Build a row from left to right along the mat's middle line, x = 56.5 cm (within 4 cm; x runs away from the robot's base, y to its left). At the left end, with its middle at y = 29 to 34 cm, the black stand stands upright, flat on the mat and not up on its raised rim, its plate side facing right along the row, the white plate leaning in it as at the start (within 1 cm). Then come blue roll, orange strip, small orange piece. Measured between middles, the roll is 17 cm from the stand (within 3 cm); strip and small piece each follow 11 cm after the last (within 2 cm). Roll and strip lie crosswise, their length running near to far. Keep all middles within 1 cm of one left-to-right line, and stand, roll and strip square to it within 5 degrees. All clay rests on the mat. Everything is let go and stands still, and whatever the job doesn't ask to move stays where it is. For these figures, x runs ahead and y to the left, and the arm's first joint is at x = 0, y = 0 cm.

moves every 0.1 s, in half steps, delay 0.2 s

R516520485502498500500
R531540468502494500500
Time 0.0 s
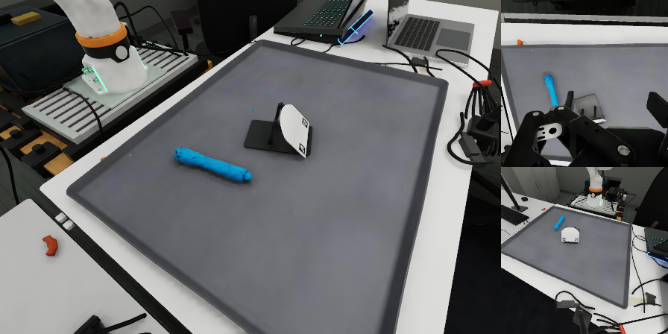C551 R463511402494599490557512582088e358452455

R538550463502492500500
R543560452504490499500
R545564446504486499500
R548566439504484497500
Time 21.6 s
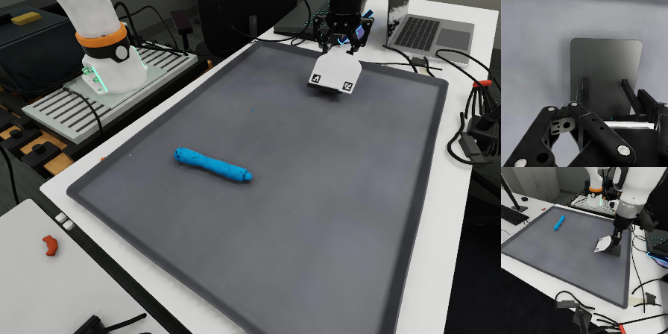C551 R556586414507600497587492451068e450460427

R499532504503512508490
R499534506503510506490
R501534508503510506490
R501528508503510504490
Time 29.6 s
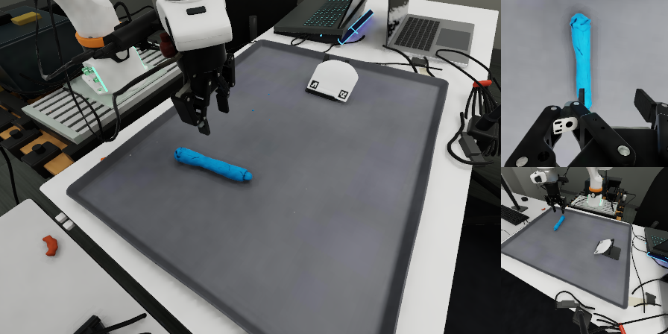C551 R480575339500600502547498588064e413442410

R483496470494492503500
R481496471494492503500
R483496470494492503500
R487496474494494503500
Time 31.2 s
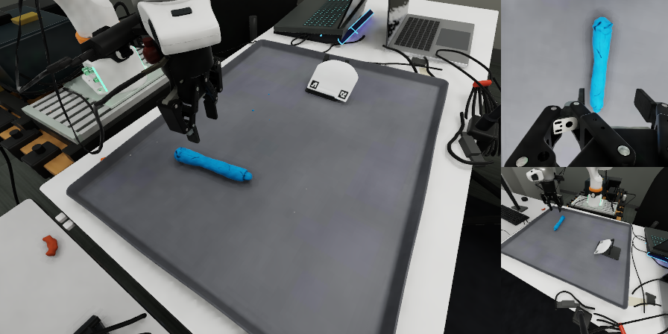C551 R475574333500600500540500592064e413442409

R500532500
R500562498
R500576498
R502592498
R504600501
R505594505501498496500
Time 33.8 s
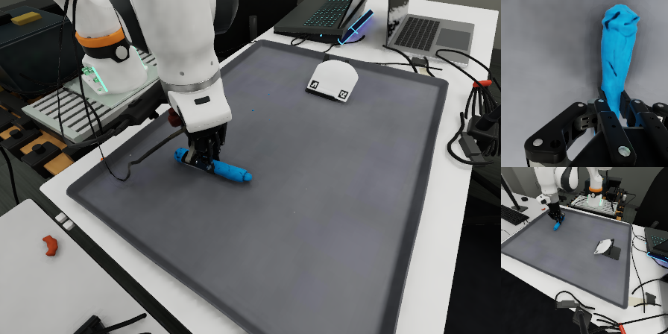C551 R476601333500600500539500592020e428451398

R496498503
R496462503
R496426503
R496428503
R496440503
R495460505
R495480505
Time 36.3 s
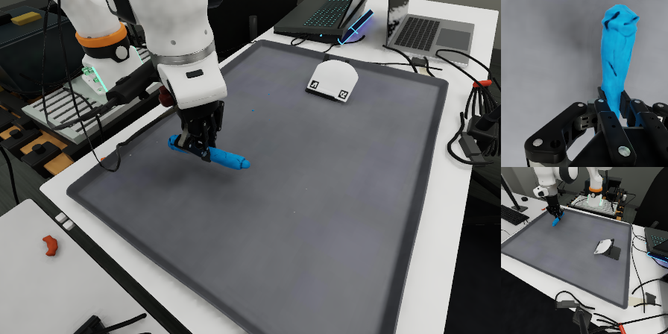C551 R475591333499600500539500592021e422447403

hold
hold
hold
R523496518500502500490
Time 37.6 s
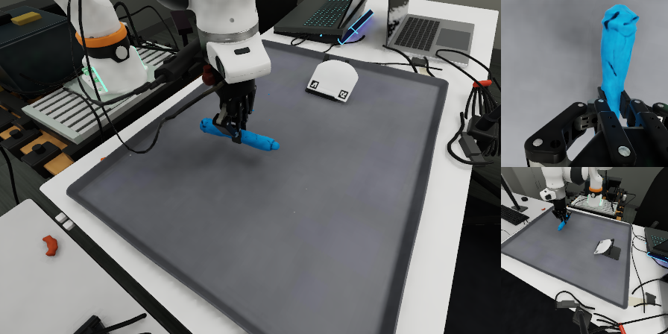C551 R492590345500600500543500591021e426447406

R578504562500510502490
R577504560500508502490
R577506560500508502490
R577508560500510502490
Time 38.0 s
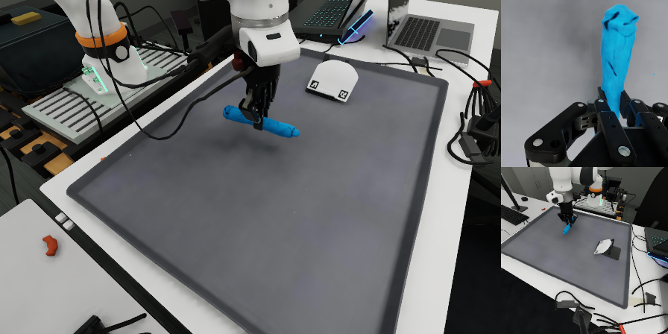C551 R503590355500600500546500589021e430448408

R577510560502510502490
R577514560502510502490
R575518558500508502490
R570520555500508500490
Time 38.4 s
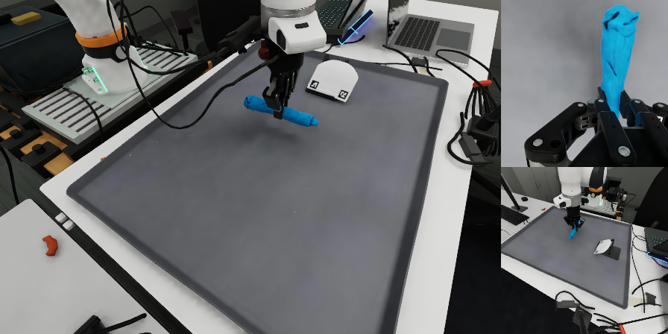C551 R515590364500600500550500587021e435451410

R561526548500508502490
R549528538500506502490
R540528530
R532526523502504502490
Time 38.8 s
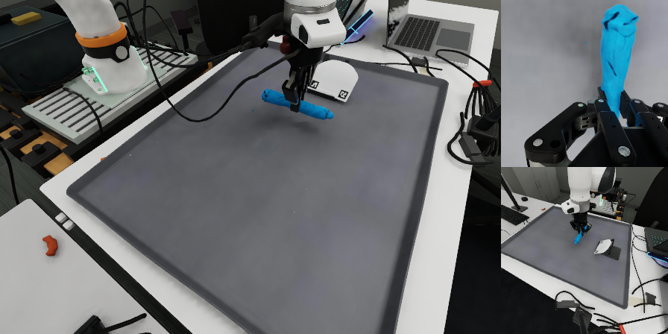C551 R525592372500600500552500585021e440454412

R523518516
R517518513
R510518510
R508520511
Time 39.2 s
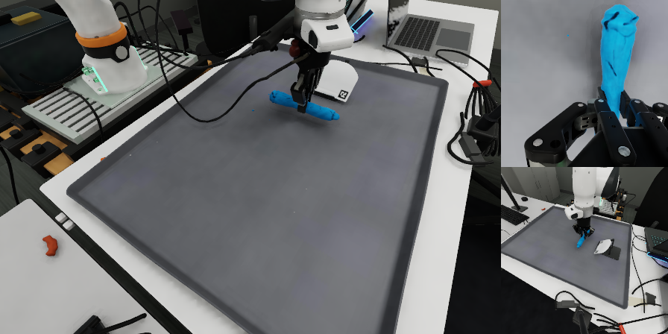C551 R529596375499600500553501585021e444457412

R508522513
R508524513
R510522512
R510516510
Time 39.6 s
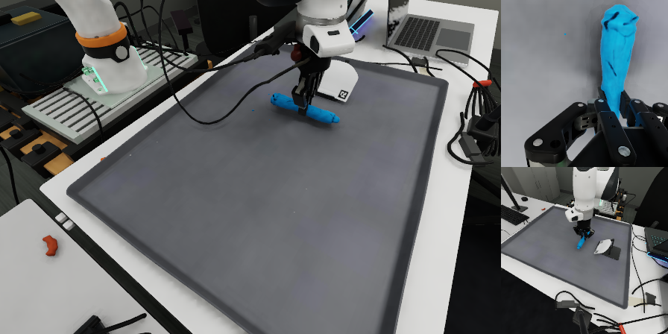C551 R530598375499600500553501585021e446458412

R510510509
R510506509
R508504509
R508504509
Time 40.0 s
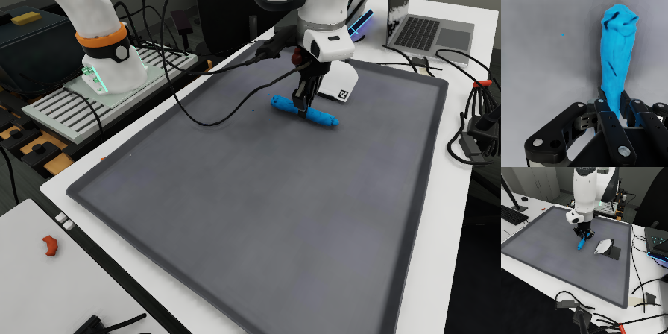C551 R530600376498600500553501585021e447459411

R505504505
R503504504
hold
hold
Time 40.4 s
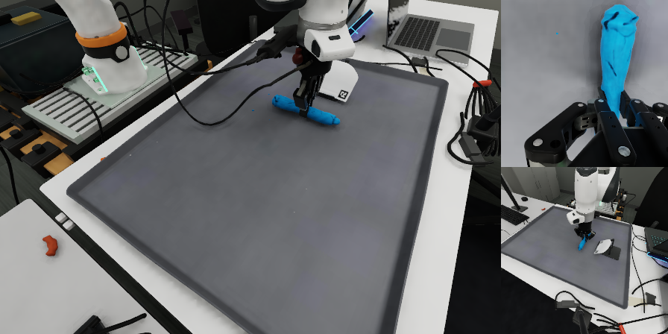C551 R531600377499600500554501584021e447460411

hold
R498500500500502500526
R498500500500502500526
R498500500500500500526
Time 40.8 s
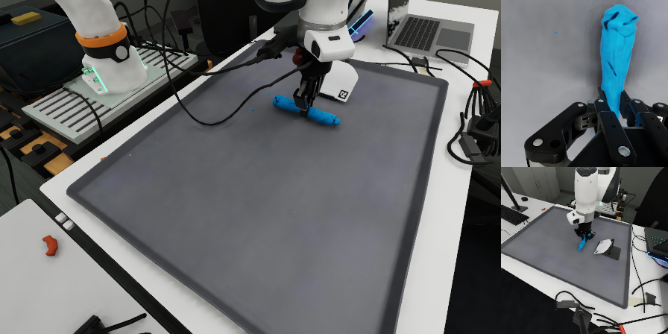C551 R531600377499600500554500584021e448460411

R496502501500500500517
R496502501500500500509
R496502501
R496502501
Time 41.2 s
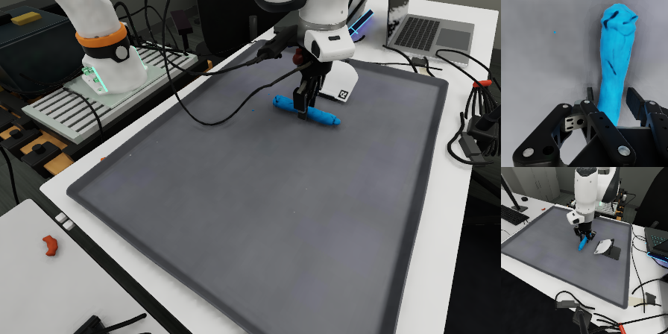C551 R532600377499600500555500584046e447460411

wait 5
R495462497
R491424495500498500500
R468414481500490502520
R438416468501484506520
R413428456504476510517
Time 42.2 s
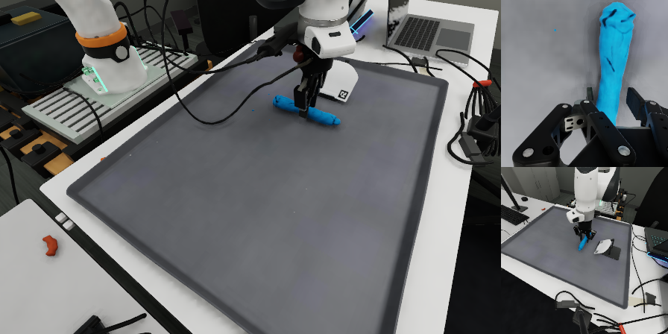C551 R532596376501600500555499584050e445457412

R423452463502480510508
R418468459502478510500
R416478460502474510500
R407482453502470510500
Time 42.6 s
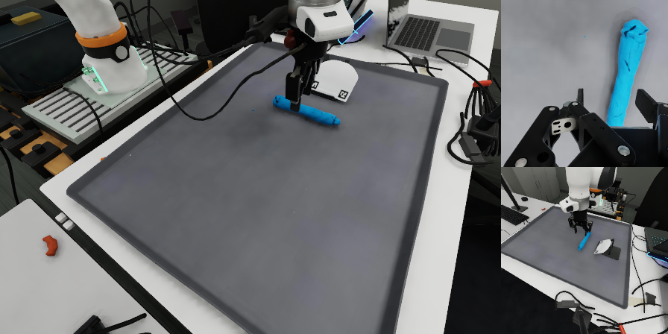C551 R525588371500600501549499587067e438453411

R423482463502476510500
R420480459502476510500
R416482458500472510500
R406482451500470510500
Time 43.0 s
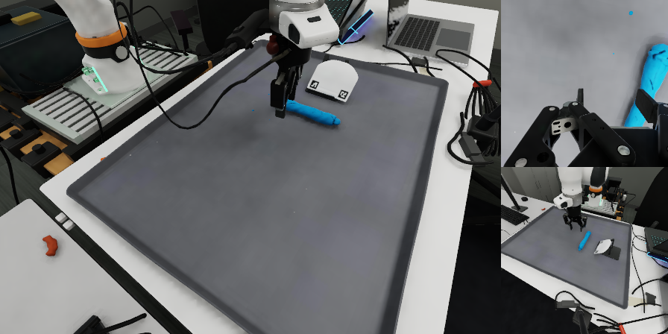C551 R515588364498600502541499591067e434450410

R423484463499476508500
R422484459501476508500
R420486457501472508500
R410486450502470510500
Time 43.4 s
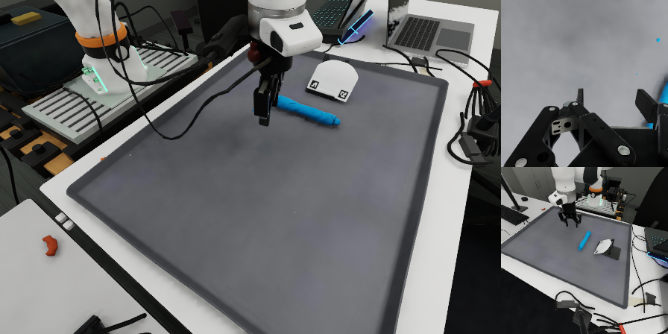C551 R505587358496600502532499595067e430449408

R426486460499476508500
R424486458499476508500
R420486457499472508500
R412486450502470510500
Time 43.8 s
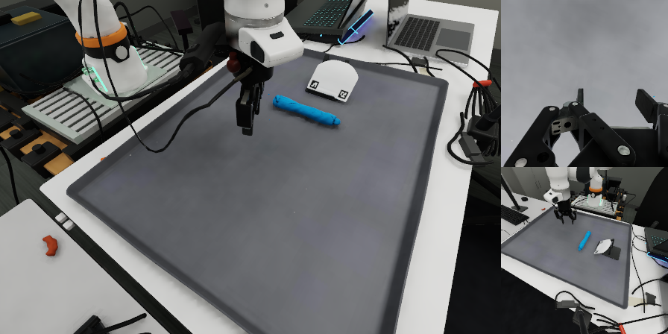C551 R494588351493600502521500598067e426447407

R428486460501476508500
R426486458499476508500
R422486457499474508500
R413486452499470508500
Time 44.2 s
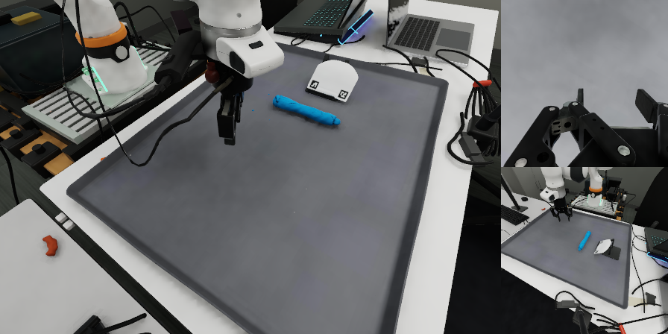C551 R486588345491600501512500599067e424447406

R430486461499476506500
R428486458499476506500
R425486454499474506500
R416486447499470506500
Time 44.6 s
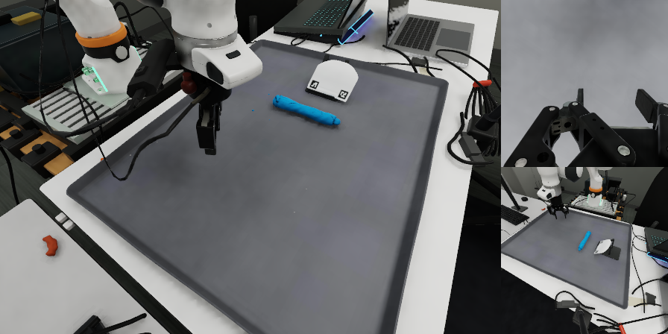C551 R476588339488599501503500600067e421446405

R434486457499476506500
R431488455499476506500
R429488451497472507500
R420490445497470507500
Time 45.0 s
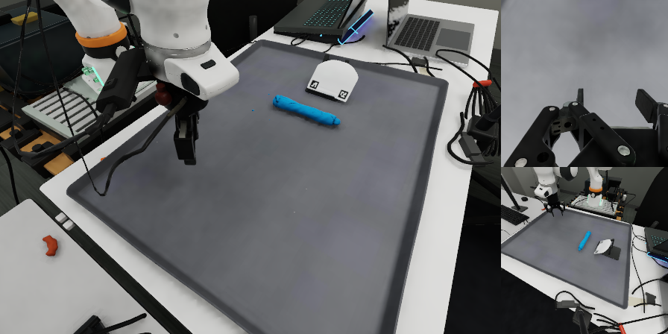C551 R466588332486599500493499600067e419446403

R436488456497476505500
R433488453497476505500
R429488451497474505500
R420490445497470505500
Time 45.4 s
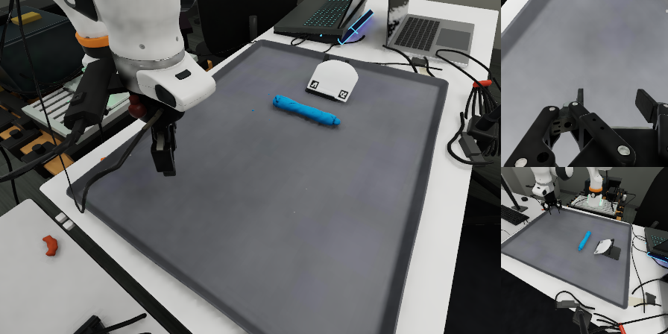C551 R456589326484599498483499599067e417445402

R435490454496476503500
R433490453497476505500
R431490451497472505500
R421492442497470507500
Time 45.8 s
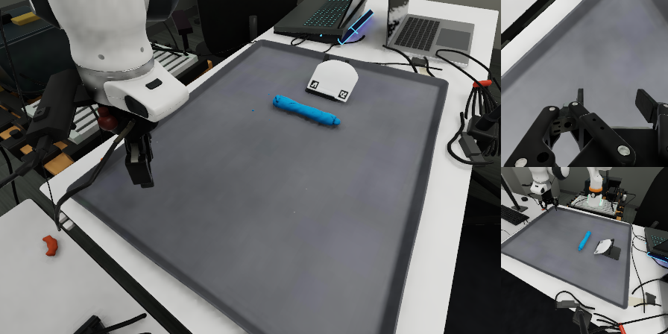C551 R445589319482598496473499596067e415445400

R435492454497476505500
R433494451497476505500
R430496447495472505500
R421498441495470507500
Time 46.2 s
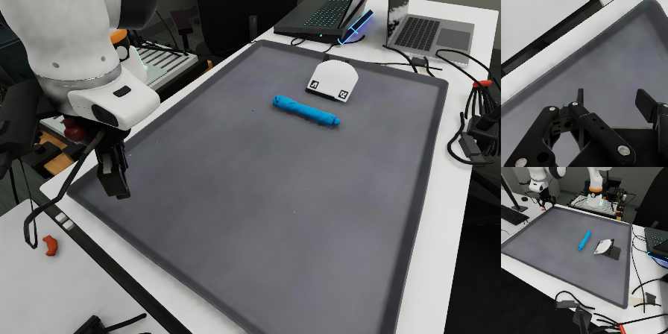C551 R437588313482598494464499593067e413445399

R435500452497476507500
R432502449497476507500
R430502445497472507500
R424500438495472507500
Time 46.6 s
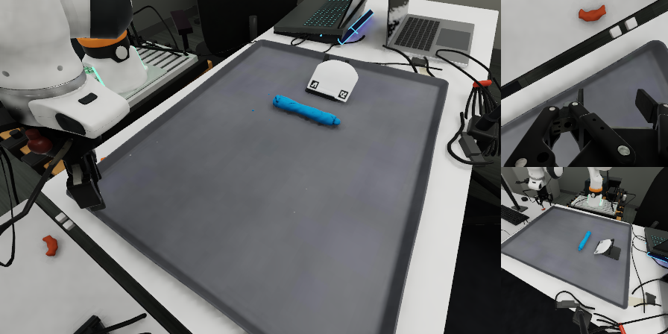C551 R427588307481598491455500589067e411446397

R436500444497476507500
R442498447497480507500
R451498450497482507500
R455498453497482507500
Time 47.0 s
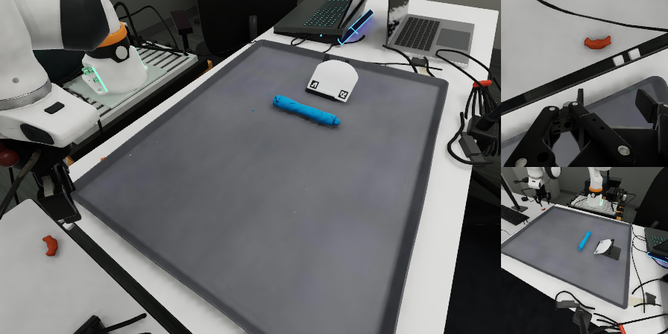C551 R418589302481597488447501585067e409446395

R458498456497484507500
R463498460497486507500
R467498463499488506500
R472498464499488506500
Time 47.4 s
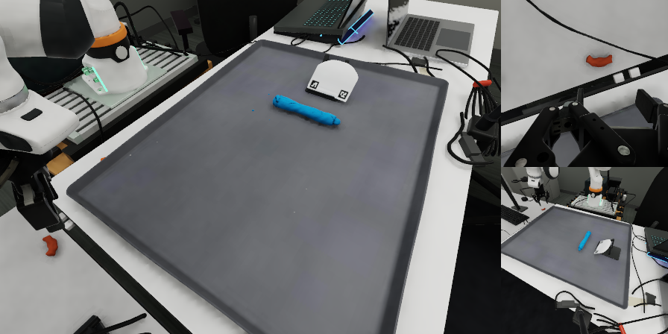C551 R413589298481597486443501582067e408447393

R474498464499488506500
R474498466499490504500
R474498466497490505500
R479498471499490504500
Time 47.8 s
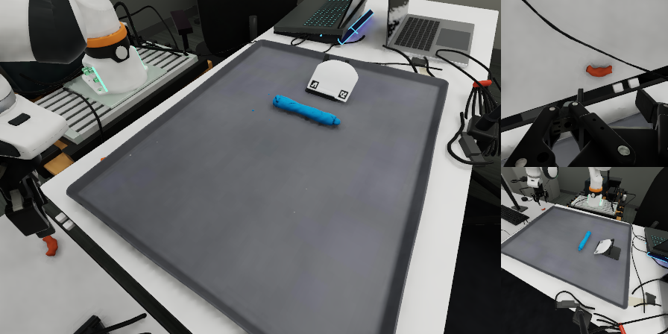C551 R410589296481597485441500580067e408448392

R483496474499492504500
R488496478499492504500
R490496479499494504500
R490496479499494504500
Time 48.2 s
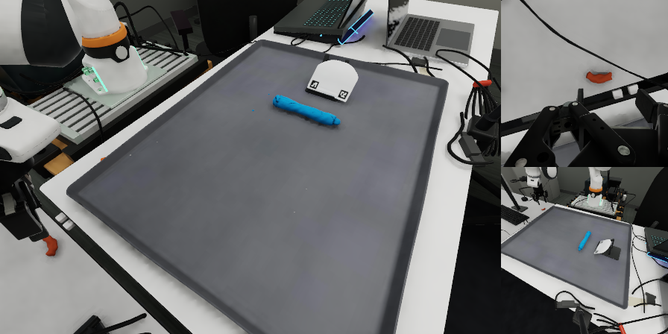C551 R408589295481597485440500580067e408448391

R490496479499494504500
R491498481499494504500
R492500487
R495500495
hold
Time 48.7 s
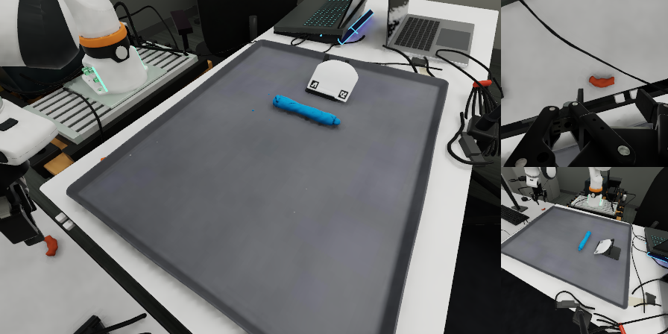C551 R407588293480597484438500578067e408448390

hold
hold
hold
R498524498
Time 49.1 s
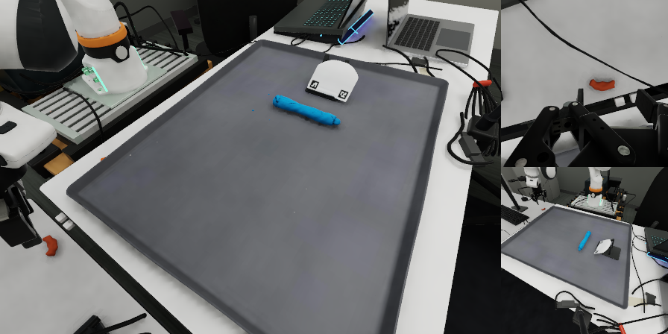C551 R407589292479596483437500578067e408449389

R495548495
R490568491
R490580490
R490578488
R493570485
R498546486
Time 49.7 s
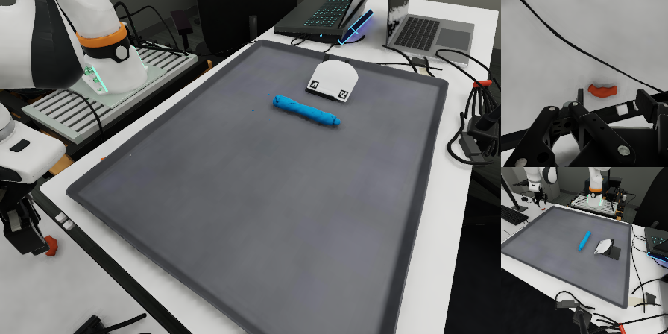C551 R405597292479596483437499577067e410452384

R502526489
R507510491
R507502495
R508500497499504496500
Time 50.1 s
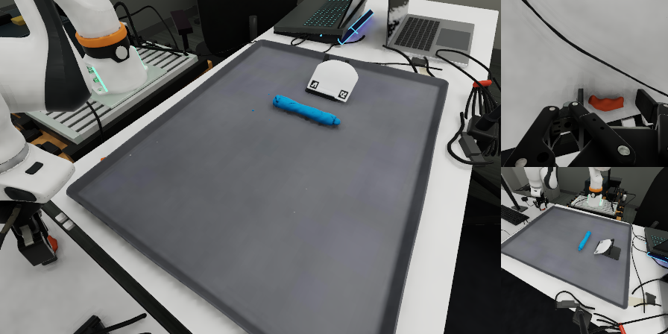C551 R403604290478596484436499577067e412457379

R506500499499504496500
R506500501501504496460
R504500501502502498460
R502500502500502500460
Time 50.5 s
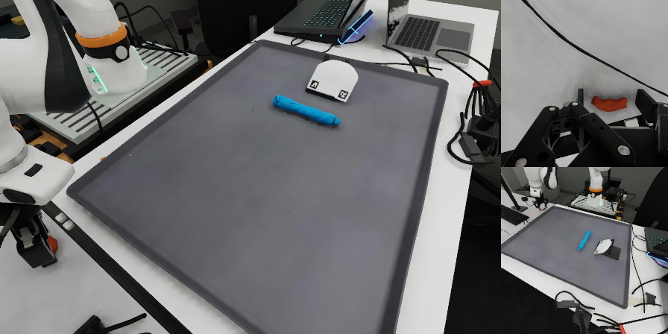C551 R404604290479596483437499578065e412457378

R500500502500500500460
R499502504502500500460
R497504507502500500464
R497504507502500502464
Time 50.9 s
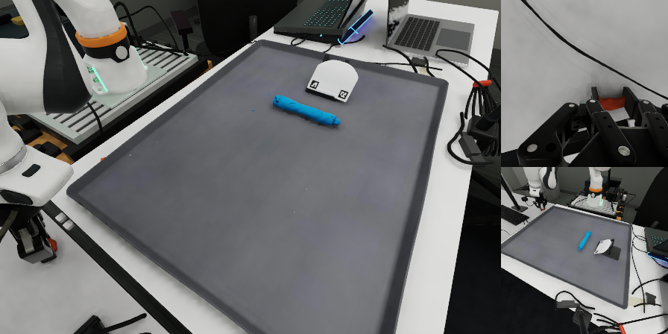C551 R404604289480596483438501578036e412457378

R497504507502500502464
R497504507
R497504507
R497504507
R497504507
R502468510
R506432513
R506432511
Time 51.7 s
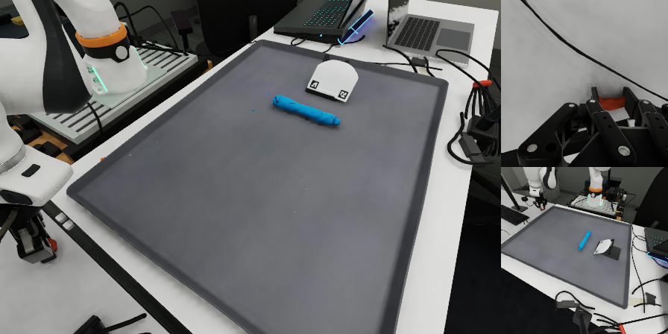C551 R404604289480596483438500578036e412457379

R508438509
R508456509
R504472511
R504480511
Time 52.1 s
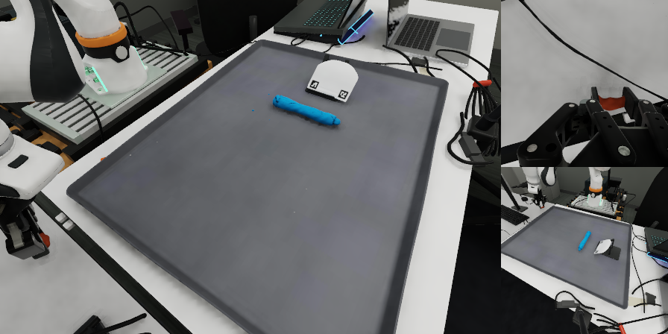C551 R405598289479597484438500579036e410454382

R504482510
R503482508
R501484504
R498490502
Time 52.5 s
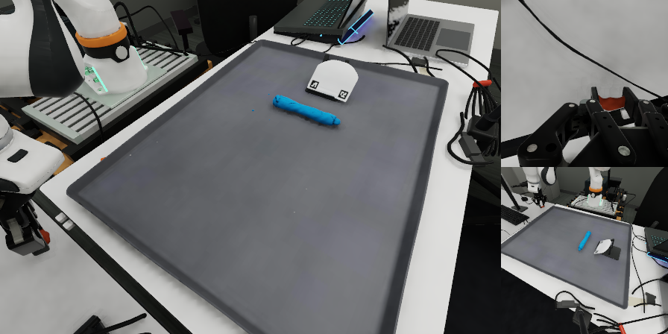C551 R405597290480597485437499578036e410453383

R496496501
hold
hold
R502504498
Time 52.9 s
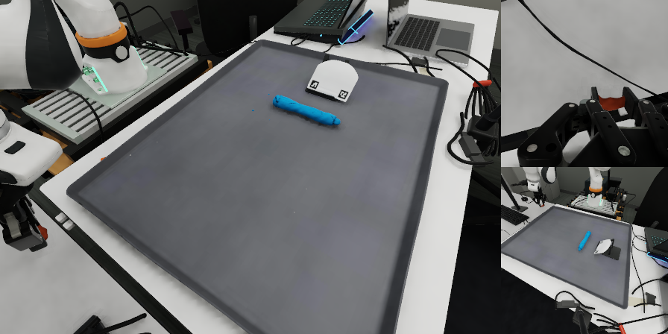C551 R405595291479597484437499577036e409452385

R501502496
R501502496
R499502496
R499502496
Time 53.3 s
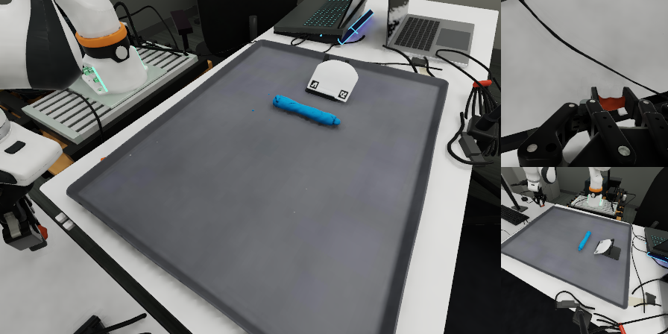C551 R405595291479597484437499578036e409452385

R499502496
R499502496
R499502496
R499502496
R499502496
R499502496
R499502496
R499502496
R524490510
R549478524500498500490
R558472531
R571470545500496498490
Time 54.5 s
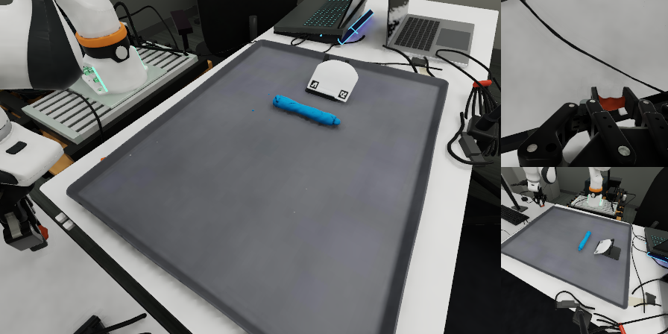C551 R406595291479596484437499578036e410452385

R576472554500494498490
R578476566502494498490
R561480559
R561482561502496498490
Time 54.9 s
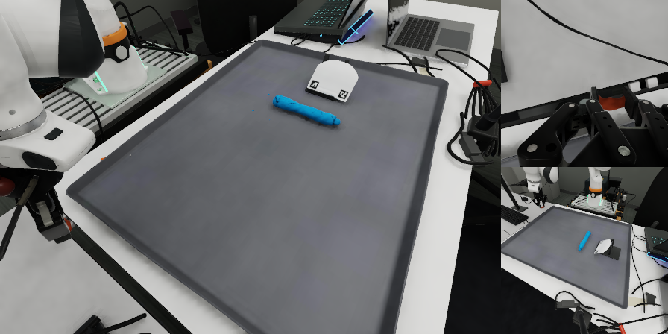C551 R417593294479596482435500576036e412450388

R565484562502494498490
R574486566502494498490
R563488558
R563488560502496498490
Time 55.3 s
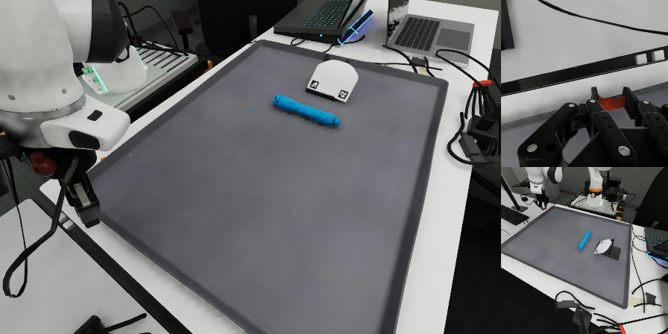C551 R427592300479596482433500574036e413449392

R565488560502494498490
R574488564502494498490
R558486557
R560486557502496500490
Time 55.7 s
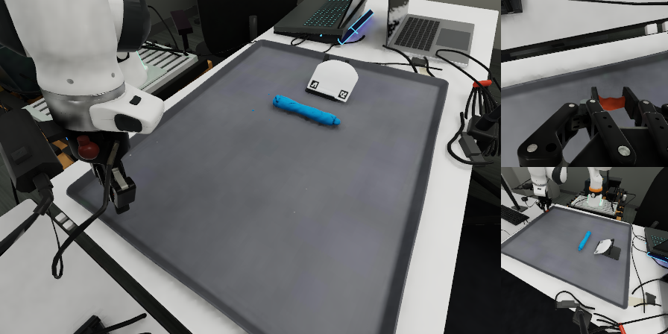C551 R438592306480596481431500572036e415448395

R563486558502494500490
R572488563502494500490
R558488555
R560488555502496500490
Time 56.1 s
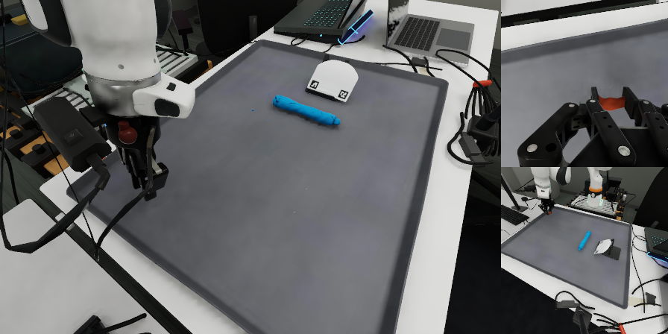C551 R450592314481596481429500570036e418447397

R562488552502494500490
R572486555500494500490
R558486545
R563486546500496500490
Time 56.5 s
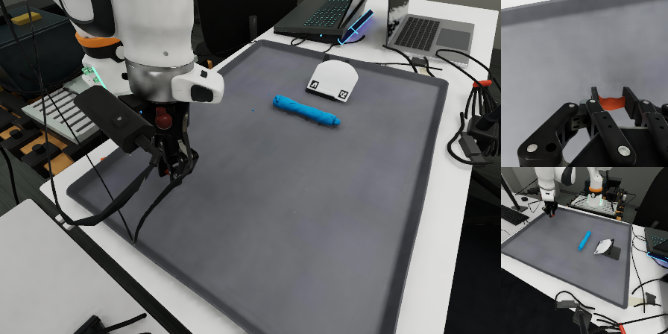C551 R459592320482596481427500568036e420447399

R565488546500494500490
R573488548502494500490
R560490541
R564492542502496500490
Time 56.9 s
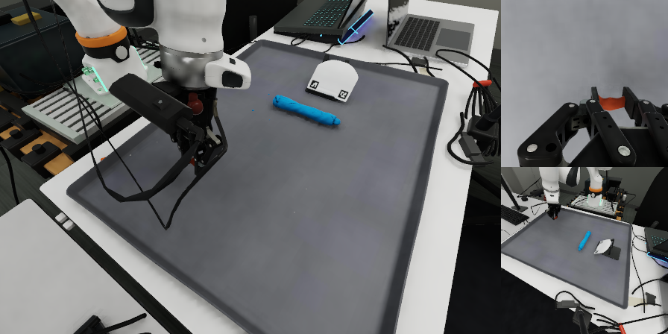C551 R469591326482596480425500566036e422447401

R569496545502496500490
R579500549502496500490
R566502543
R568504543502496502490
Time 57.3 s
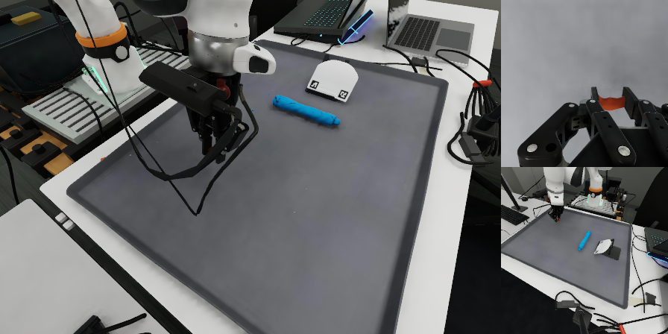C551 R479590332483596479423501564036e424448403

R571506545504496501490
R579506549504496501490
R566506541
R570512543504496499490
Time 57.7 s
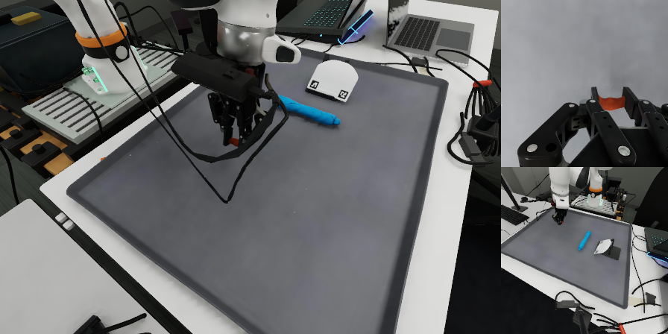C551 R490590338484596478421501561036e427449404

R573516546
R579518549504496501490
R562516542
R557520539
